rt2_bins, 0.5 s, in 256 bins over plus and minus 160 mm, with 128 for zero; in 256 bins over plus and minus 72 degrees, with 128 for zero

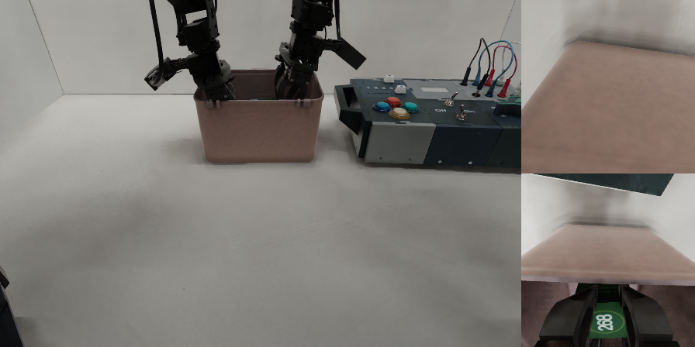R 448 -24 73, -3 21 -98, -100 -5 2, 24. L 436 77 58, -4 -20 -98, 99 11 -6, 24. Camera -99 10 327, 81 1 -59, 1 -100 -1

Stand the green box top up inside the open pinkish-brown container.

0 130 120 129 123 127 127 166 129 135 130 133 128 128 164
